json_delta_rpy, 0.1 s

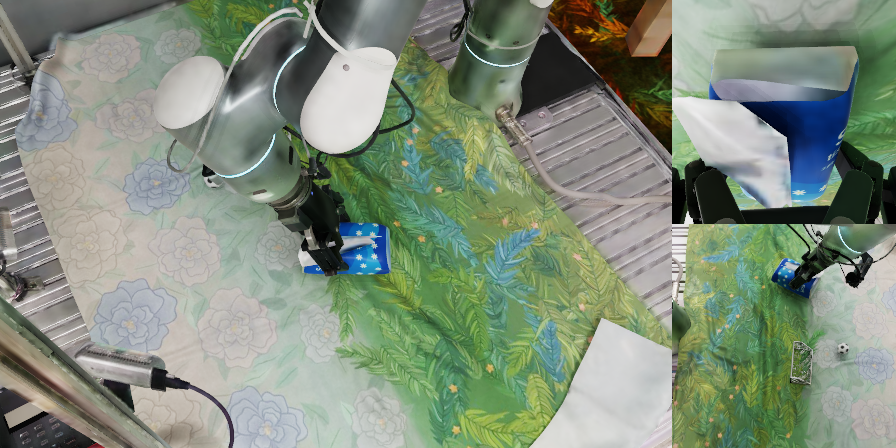R 396 182 52, -39 23 -89, -50 -86 0, 76. Camera 648 567 1002, -24 -40 -89, -89 46 3

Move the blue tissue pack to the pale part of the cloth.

{"arm": {"position": {"x": 25.1, "y": -5.2, "z": -1.5}, "grip": 0.39}}
